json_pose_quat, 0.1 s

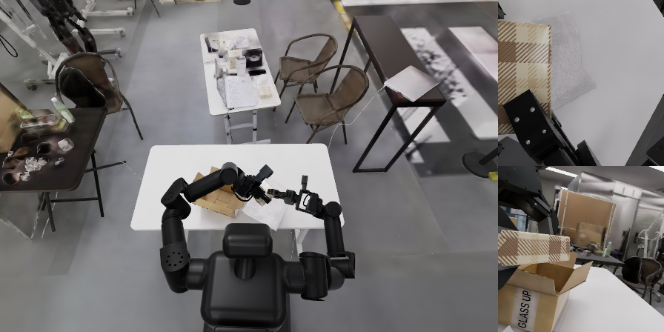R 440 -105 220, 30 94 -14, 16 -20 -97, 25. L 443 -68 211, 29 -41 -86, -78 -63 4, 107. Camera -178 -25 1359, 56 3 -83, 4 -100 -1
{"right": {"position": [0.440, -0.105, 0.220], "rotation": [0.632, -0.755, 0.036, -0.170], "gripper": 0.025}, "left": {"position": [0.443, -0.068, 0.211], "rotation": [0.131, 0.874, -0.410, 0.227], "gripper": 0.107}}

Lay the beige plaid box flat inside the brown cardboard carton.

{"right": {"position": [0.440, -0.106, 0.220], "rotation": [0.631, -0.756, 0.035, -0.171], "gripper": 0.020}, "left": {"position": [0.446, -0.069, 0.205], "rotation": [0.129, 0.875, -0.409, 0.227]}}
